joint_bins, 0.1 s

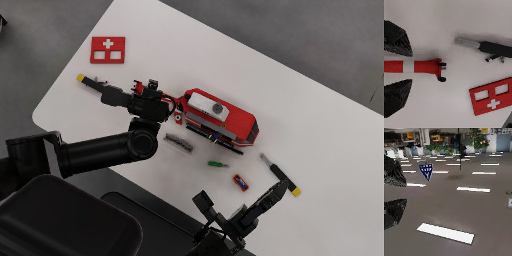R joints 12 -26 45 -102 42 59 -68, 373 -268 276, 87 -31 39, -38 8 92, 21. L joints -20 12 -51 -79 96 -64 70, 461 199 70, 37 35 -86, 88 17 45, 38. Camera 168 -121 1179, 23 13 -97, 49 -87 0

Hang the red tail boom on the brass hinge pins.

128 128 128 128 128 128 128 58 128 128 128 130 131 128 125 102
